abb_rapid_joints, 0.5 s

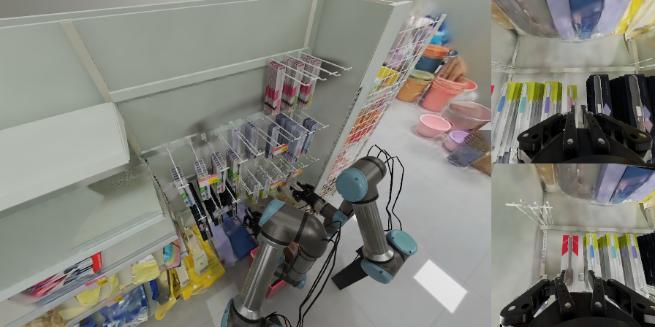R joints 97 -50 143 -263 -92 0, 513 -166 733, 98 8 -17, -8 100 0, 53. L joints 32 -40 137 -260 -38 -13, 537 144 678, 98 -7 -18, 7 100 0, 16. Camera 70 433 1690, 58 -34 -74, -50 -86 0
T_ROB_R: MoveAbsJ [96.8,-50.2,143.3,-263.0,-91.9,0.1], vmax, fine, tool0;
T_ROB_R: g_MoveTo 53.0;
T_ROB_L: MoveAbsJ [32.4,-39.9,137.3,-260.4,-37.6,-13.4], vmax, fine, tool0;
T_ROB_L: g_MoveTo 16.4;

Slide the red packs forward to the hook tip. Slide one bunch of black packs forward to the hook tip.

T_ROB_R: MoveAbsJ [99.7,-58.7,145.5,-256.9,-95.4,1.1], vmax, fine, tool0;
T_ROB_R: g_MoveTo 52.8;
T_ROB_L: MoveAbsJ [30.8,-40.1,135.7,-259.5,-38.0,-12.7], vmax, fine, tool0;
T_ROB_L: g_MoveTo 16.3;
